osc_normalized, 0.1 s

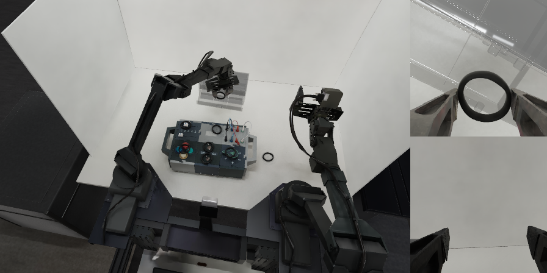R 293 -284 373, 100 4 -3, 4 -100 -6, 67. L 492 31 102, 15 6 -99, 40 -92 0, 44. Camera -340 -30 976, 55 9 -83, 16 -99 0

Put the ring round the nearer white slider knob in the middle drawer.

[0.000, 0.000, 0.000, 0.000, 0.000, 0.000, -1.00, 0.001, 0.003, -0.023, 0.000, 0.000, 0.000, 0.27]
